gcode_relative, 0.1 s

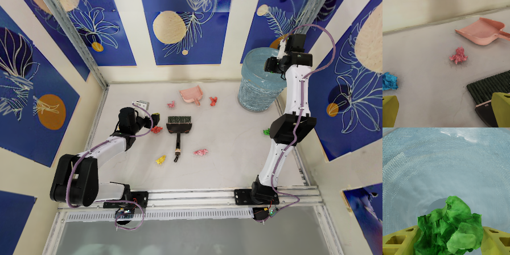R 552 -421 292, 71 -14 -69, -19 -98 -1, 47. L 401 209 146, 85 -30 -44, -33 -95 1, 83. Camera -108 -5 846, 51 0 -86, -2 -100 -1

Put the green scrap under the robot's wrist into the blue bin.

T1 G91 G1 X3.0 Y-0.9 Z-12.1 A0.2 B1.1 C0.1 S3.8
T2 G91 G1 X0.0 Y0.0 Z0.0 A0.0 B0.0 C0.0 S82.3
